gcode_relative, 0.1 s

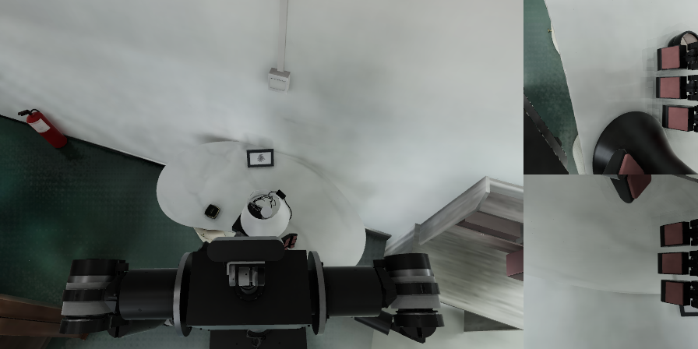R 257 -201 47, 28 25 -93, 93 17 33, 61, tips -28 90 162, -22 154 180, -28 176 156, -26 196 128. L 398 -17 32, 2 -89 -46, -91 -20 36, 62, tips -27 -97 158, -13 -159 170, -26 -185 150, -27 -201 120. Camera -117 -38 1552, 48 0 -88, -1 -100 -1

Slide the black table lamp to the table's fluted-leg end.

T1 G91 G1 X-1.7 Y3.7 Z-1.1 A-0.1 B0.0 C0.2 S60.9
T2 G91 G1 X-0.8 Y-2.2 Z-0.6 A0.0 B0.0 C0.0 S61.9
